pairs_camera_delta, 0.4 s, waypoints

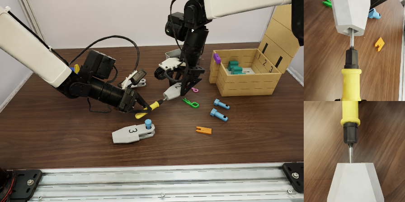R 86 -42 625, -24 85 47, -55 -52 65, 49. L -17 26 588, 88 37 29, 33 -5 -94, 18. Camera 454, -3 -75 -66

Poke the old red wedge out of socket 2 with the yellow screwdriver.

R: position x=-2 y=-1 z=-3 rotation rx=-0.3 ry=-0.1 rz=+0.7 grip=-42 | L: position x=+1 y=+0 z=+2 rotation rx=+1.8 ry=-0.2 rz=-1.3 grip=-18
